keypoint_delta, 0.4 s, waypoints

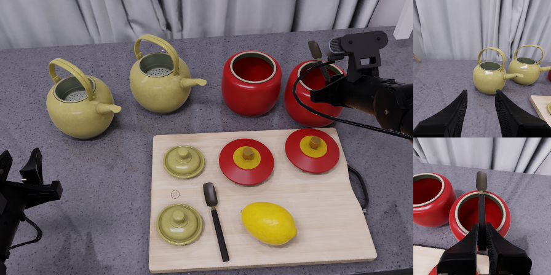R 241 520 511, -14 62 77, 98 -1 19, 11. L -280 480 319, -7 21 98, 100 -1 7, 39. Camera 641, 0 80 60, 100 0 0

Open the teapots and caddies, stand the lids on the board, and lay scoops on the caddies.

R499508500511503498490503494 L500500500504500500495500500
